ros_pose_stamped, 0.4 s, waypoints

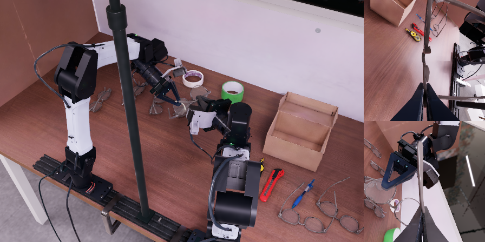R 292 -19 289, 43 90 4, 25 -16 95, 3. L 313 71 216, -7 -84 -54, -79 -28 54, 4. Camera -430 -374 1021, 60 35 -72, 50 -87 0
right_pose: {position: {x: 0.2919, y: -0.0187, z: 0.2887}, orientation: {x: 0.254, y: 0.645, z: 0.719, w: 0.051}}
right_gripper: {position: 0.0027}
left_pose: {position: {x: 0.3128, y: 0.0715, z: 0.2160}, orientation: {x: 0.780, y: -0.401, z: 0.184, w: 0.443}}
left_gripper: {position: 0.0036}

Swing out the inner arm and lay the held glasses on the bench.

right_pose: {position: {x: 0.2794, y: -0.0176, z: 0.2870}, orientation: {x: 0.261, y: 0.637, z: 0.724, w: -0.042}}
right_gripper: {position: 0.0000}
left_pose: {position: {x: 0.3209, y: 0.0822, z: 0.1966}, orientation: {x: 0.731, y: -0.495, z: 0.224, w: 0.414}}
left_gripper: {position: 0.0000}
